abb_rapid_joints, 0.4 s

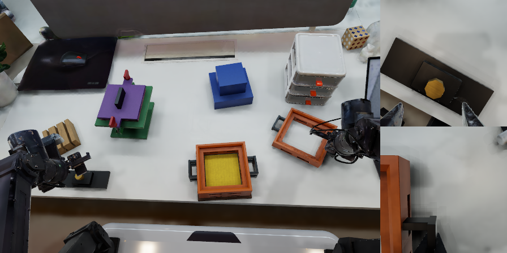R joints -4 87 47 -31 9 24, 306 -353 28, 29 -17 -94, -49 -87 1, 6. L joints 31 59 43 -53 1 1, 190 422 91, 28 16 -95, 50 -86 1, 47. Camera -11 -9 742, 48 12 -87, 6 -99 -11
T_ROB_R: MoveAbsJ [-4.1,86.9,47.3,-31.4,8.6,24.3], vmax, fine, tool0;
T_ROB_R: g_MoveTo 5.8;
T_ROB_L: MoveAbsJ [31.4,58.8,43.3,-53.0,1.1,1.4], vmax, fine, tool0;
T_ROB_L: g_MoveTo 47.4;

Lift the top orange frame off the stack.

T_ROB_R: MoveAbsJ [-4.0,86.7,47.3,-30.9,8.1,24.5], vmax, fine, tool0;
T_ROB_R: g_MoveTo 0.0;
T_ROB_L: g_MoveTo 48.5;
